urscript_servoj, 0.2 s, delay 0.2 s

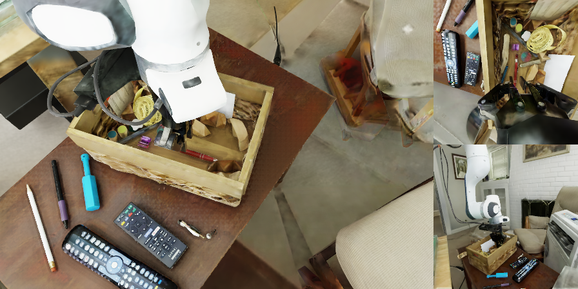R joints 10 37 -6 -140 -37 178 18, 428 56 78, 2 -8 -100, -41 91 -8, 21. Camera 641 -85 545, -31 33 -89, 74 68 -1
servoj([0.1666, 0.6425, -0.1088, -2.4456, -0.6434, 3.1117, 0.3084])
rq_move(191)

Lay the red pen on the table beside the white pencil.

servoj([0.2126, 0.6889, -0.1403, -2.4147, -0.6449, 3.1422, 0.3490])
rq_move(193)
